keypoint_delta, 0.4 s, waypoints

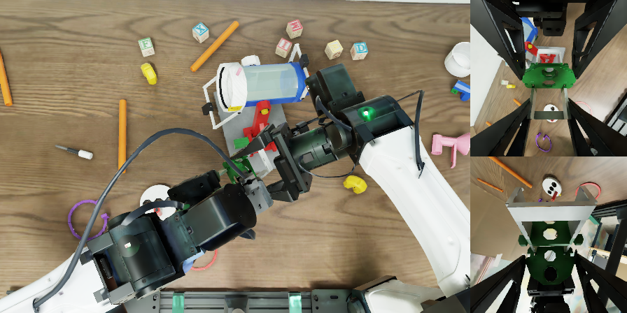R 42 613 171, -83 50 -23, 47 42 -78, 70. L -1 618 147, 28 76 58, 46 42 -78, 50. Camera 856, 3 95 32, 100 -4 0

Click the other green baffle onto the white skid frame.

R494507499519519470481485534 L500500500481483532520518467
